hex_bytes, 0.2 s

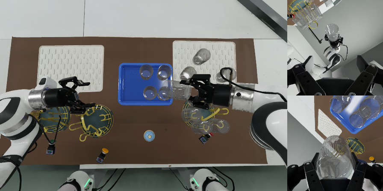R 163 533 84, -79 57 22, 27 64 -72, 69. L -190 536 65, 100 -3 8, -9 -54 84, 88. Camera 856, 2 99 12, 100 -2 0

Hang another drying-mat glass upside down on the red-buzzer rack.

88488E71B77F8CE883A9E800800800800800800008
